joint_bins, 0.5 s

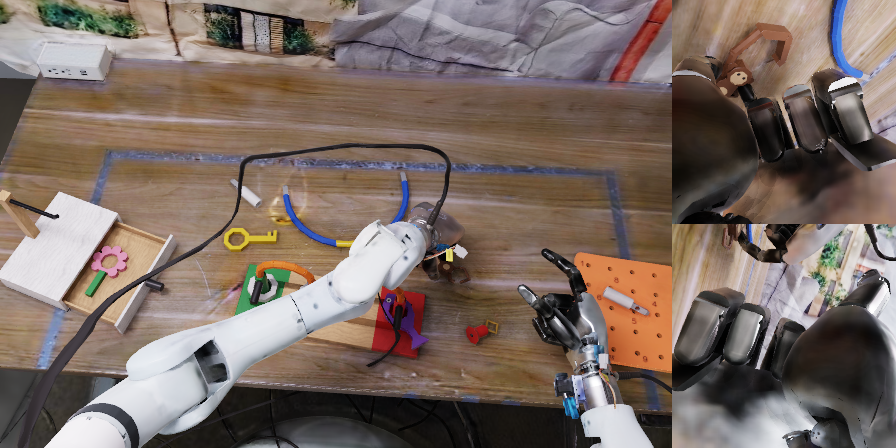R joints -91 -47 0 -102 51 23 2, 477 -303 168, 56 80 22, -80 46 38, 94, tips -13 -112 245, -14 -225 244, 9 -146 145, 33 -145 138, 48 -147 128. L joints 15 3 67 -71 59 21 -41, 561 -177 30, -5 2 -100, 95 -32 -6, 21, tips -35 154 230, -35 184 230, -13 155 133, 7 158 128, 24 168 121. Camera -8 -32 1105, 51 4 -86, 8 -100 0

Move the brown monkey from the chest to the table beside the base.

128 128 128 128 128 128 128 255 128 128 128 128 128 128 128 128 128 128 128 128 128 128 128 128 122 129 142 127 126 137 0 128 128 128 128 128 128 128 128 128 128 128 128 128 128 128
